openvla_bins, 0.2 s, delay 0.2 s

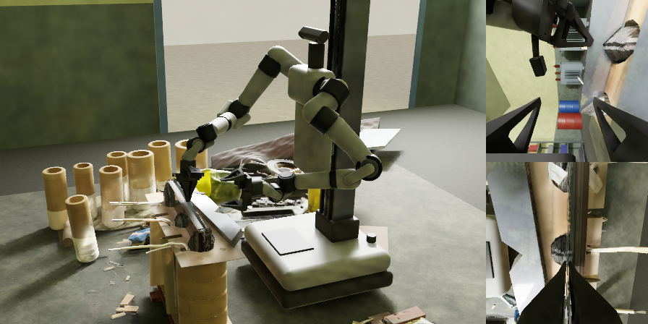R -192 128 1863, 1 100 -1, -93 0 -36, 4. L -65 103 1800, -94 11 -32, 0 94 34, 88. Camera 843, 0 -94 -34

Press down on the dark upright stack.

128 127 127 128 128 128 53 128 128 128 128 128 128 254
